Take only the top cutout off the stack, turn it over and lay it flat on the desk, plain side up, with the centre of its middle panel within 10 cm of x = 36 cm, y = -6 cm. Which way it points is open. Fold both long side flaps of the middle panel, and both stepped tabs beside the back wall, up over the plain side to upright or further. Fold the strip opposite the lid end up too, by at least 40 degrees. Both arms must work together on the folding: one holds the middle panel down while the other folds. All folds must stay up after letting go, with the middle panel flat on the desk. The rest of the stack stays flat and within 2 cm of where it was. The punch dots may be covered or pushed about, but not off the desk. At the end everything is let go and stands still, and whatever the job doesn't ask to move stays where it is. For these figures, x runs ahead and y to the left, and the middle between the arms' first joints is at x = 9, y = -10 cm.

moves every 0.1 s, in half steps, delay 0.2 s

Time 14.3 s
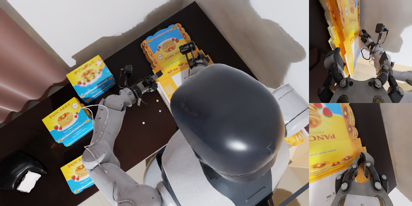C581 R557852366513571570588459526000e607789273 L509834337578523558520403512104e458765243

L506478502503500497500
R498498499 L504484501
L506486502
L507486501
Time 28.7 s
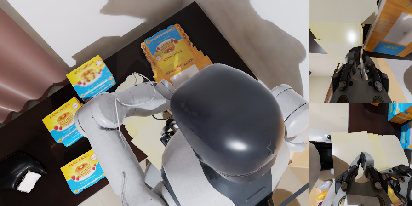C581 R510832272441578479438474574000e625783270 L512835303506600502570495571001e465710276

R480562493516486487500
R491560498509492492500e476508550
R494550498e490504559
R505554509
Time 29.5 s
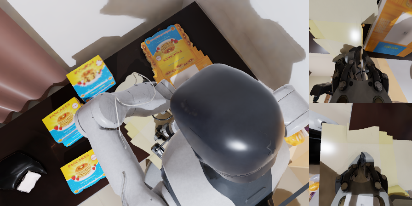C581 R506851269451585480428474564000e615788285 L512835303506600502570495571001e465711276

R509526508 L498544499
R508524506 L497548495500500500500e497546497
R508524506 L497548495501500498500e492546494
R506520508 L495536493505500494500
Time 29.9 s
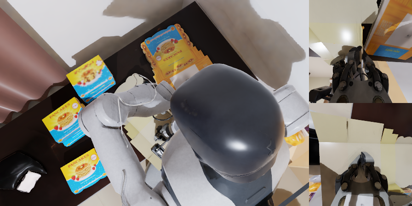C581 R506854269451585481428474564000e614787288 L513843304507600503571493571001e466717276

R505514507 L496524492509500489500
R505510507e499498517 L492512491516500484500
R503506505e499498517 L492506488518500481500
R505506507 L492504488517498483500
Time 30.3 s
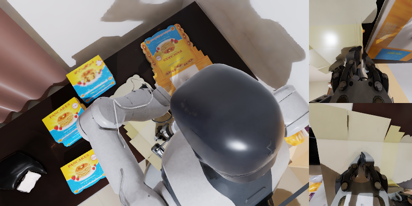C581 R506856269452585481428474565000e614787289 L512848304515598511570482569001e461722273

R505506507 L492504488514498483500
R505506504 L495502491508500491516
R505506504 L496502492500500497516
R503504503 L498490490498500499514
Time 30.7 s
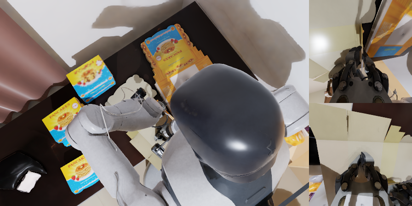C581 R506856270452586481428474564000e614787290 L511848303525594522566467567004e455723269

L494480492
L489470494
L491468495
L493470496
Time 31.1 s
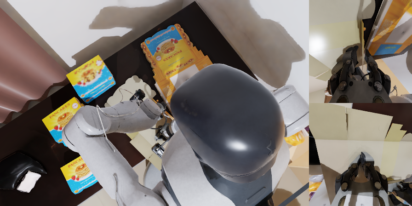C581 R507857270452586481428474564000e614787290 L510845301526594521566467567018e453720267

L495476496
Re498498512 L495482496
Re500498513 L495484496
L496486499
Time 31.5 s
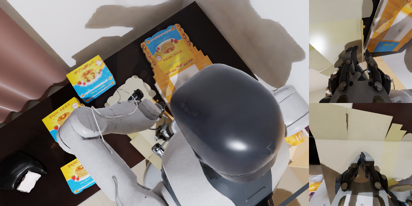C581 R507857270452586482428474564000e614787290 L509840300526594521566467567018e451716266

L496486499
L497488497
L497488497
L498490499
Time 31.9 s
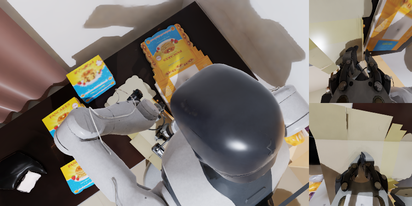C581 R507857270452586481428474564000e614787292 L508838299526594521566467567018e450714265

L499494502
hold
hold
hold
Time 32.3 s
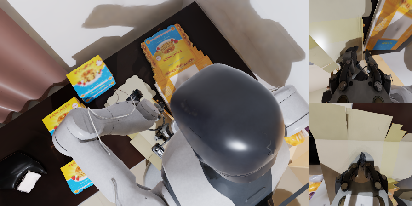C581 R507857270452586481428474564000e614787292 L508837299526594521566467567018e448712264

L483494496507498501507
R502502501 L467488493512494502507
L449494473510494501510
L443496463510496498506
L445500460506498499500
L449504455504498498500
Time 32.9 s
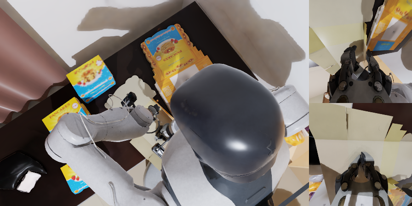C581 R507857270452586481428474564000e614787292 L500835296525592530564461566030e444711259

L451506449504500495500
L446510440
L465508461
L467510462503498497500e478504464
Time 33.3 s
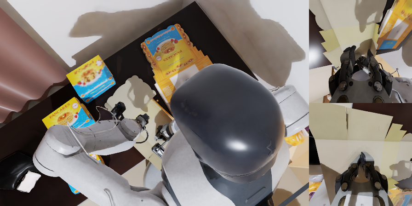C581 R507857270452586481428474564000e614787292 L490836286527590533563457565030e437709251

L460510454507500495500e473506451
L455516442504498495500
L459522443504498493500
L456528443504500493500
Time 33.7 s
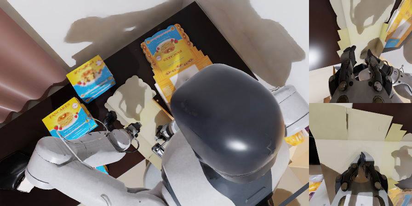C581 R507857270452586481428474564000e614787292 L483837279530588537562453563030e433710243

L459528450504500495500
L469538456505498494500
L475548455508498491500
L486550470510500488500
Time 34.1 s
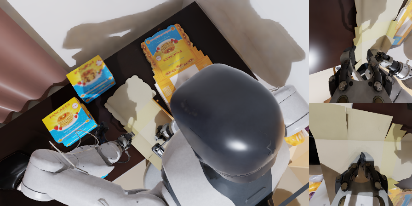C581 R507857270452586481428474564000e614787292 L476842270535584541559446561030e430714236

L499546489513500487500
L514530509513500487500
L520518514510500488500
L526502522505500494500
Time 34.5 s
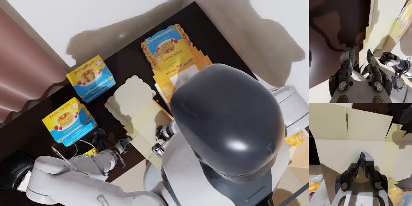C581 R507857270452586481428474564000e614787292 L475850268542577549553436555030e429724233

L528494523
L529480524496500505500
L524472525492502509500
L527466527491502508500
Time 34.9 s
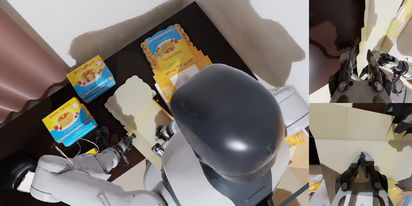C581 R507857270452586481428474564000e614787292 L479850272542577549552436556030e430725235

L527468530491502508500
L530476530492502506500
L530484530495500506500e507490519
L528492526496500505500e507498516
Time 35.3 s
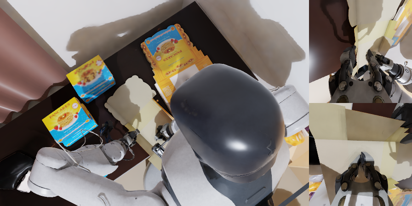C581 R507857270452586481428474564000e614787292 L483845276537583543557444560030e431720239

L528494526496502505500
L523498522496502505500
L522498521497502503500
L507484504
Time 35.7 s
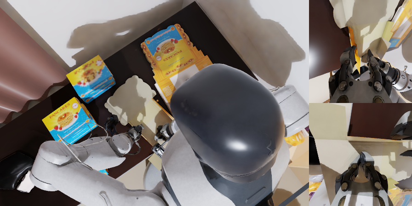C581 R507857270452586481428474564000e614787292 L488844281533586540559449562030e433718243

L496472492
L489478488
L490482487501500498500
L493482486
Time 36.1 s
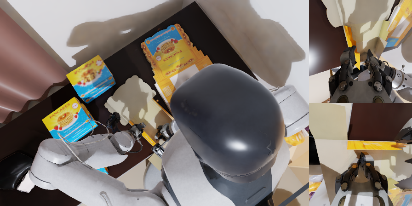C581 R507857270452586481428474564000e614787292 L488840281533586539560449562030e433715243

L493484486503500497500
L496486489
L496490489
L498490493501500498500
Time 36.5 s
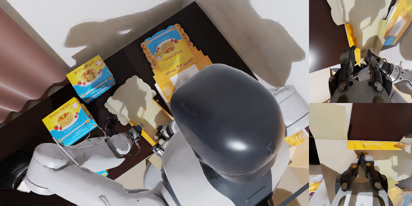C581 R507857270452586481428474564000e614787292 L487837279534585541559447561030e431713240

L498490493
L498490490503500497500
L499492492e493496484
L498498493
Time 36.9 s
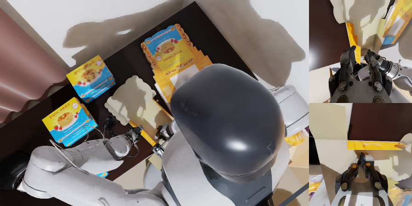C581 R507857270452586481428474564000e614787292 L486835278535584542558445560030e431711238

hold
hold
hold
L500502482503498497495
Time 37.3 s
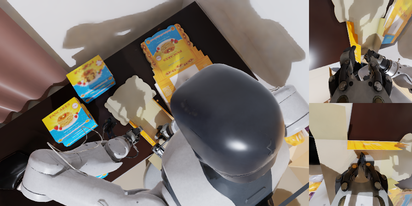C581 R507857270452586481428474564000e614787292 L486835277536584542558445560030e430711235

L497504466505494494495
L499514439508490491487
L502516426513490490490
L501516436506492492494
L509516440507492495492
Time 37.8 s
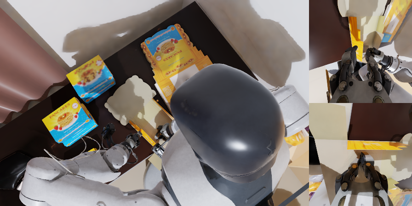C581 R507857270452586481428474564000e614787292 L486835269538577551552436557017e428715230

L517514439517492496493
L523518425514492493500
L525520427512490495500
L528520429515490497500
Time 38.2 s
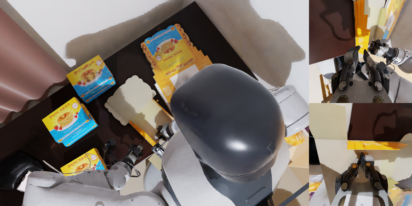C581 R507857270452586481428474564000e614787292 L489837257538570561546429553009e427724221

L535520427515490497500
L539522431514492499492
L547522435511494499492
L541518448508496496500
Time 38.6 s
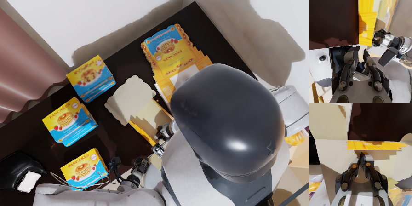C581 R507857270452586481428474564000e614787292 L495840245535561572542422546002e430737213

L547518453507496498500
L551520454508496499500e536564470
L551516457507496498500e534554468
L551522464506496499500
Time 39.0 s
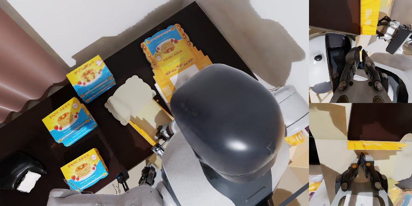C581 R507857270452586481428474564000e614787292 L504843236533555577540418541000e435750208

L561528470508496499500
L549522478507498498500
L536530494504498498500e535534474
L527542512506498499500e538534477
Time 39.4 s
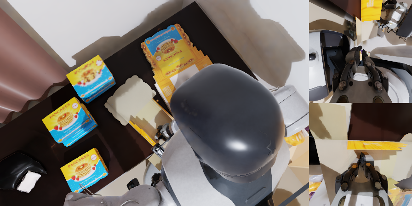C581 R507857270452586481428474564000e614787292 L514848230531550581539416538000e444761204

L526546516506498499500
L526548519
L526544522502500501500
L526540525504500501500e538530495
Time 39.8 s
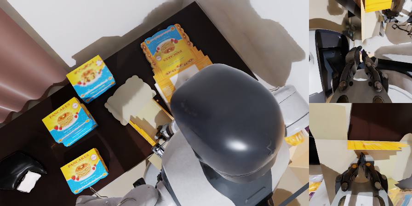C581 R507857270452586481428474564000e614787292 L518857233530548583538415535000e451768202

L521526528e526518493
L513514531
L506506536
L501504540
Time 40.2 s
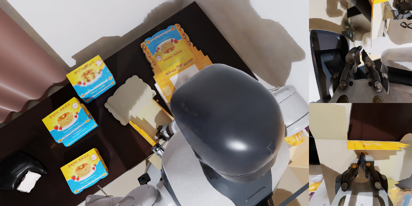C581 R507857270452586481428474564000e614787292 L522862239530546583539414534000e456772203

L499500538
L501498537
L504484524
L504468514
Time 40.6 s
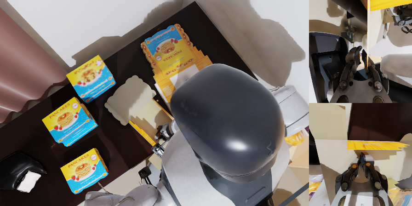C581 R507857270452586481428474564000e614787292 L522863246530547583539414534000e455772205

L500462503
L497462500
L496464502
L495464506
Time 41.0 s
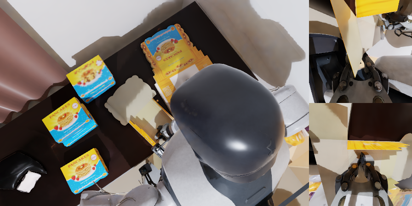C581 R507857270452586481428474564000e614787292 L523856248530546584539414534000e452769206

L492464509
L491464511
L488470511
L485474511
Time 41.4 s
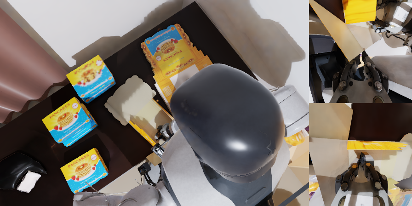C581 R507857270452586481428474564000e614787292 L522849249530546584539414534000e447765205

L489486507
L496496502
hold
hold
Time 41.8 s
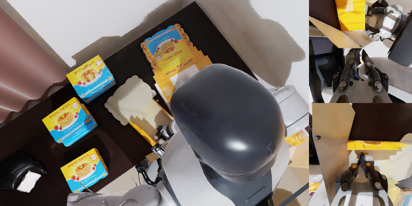C581 R507857270452586481428474564000e614787292 L520845251529546584539414534000e444762205

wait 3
L498496480
L496494461
R502482507 L485490446497500500514
R504462514 L474486444496500499509
R494434516497502503514 L460472445495500496521
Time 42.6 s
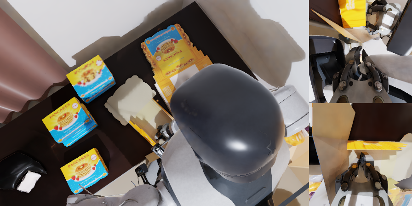C581 R508856271453587482427474564000e614787292 L519844245530546584539414533003e443759202

R488420514498504506507 L451460449493500496514
R484420513495510512511 L459468465494500498516
R486430507493512515506e520492514 L474480484497500497508
R492444506494512513505e518492515 L485486493
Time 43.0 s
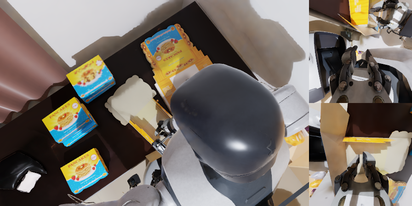C581 R507843275450585483431473567009e617786292 L511838235531549581537415537026e438751197

R492456506497508510500 L488488493
R493472499496504507500 L494494495
R493476499496506507507
R494472501495508509507
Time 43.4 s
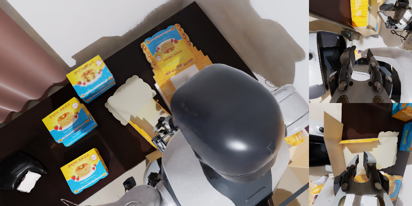C581 R506835276444581484437470572013e620785293 L508835233532549581537415537030e436747195

R493472499494506511505
R493478499495506509500
R494480501498506506500
R494480498498504506500
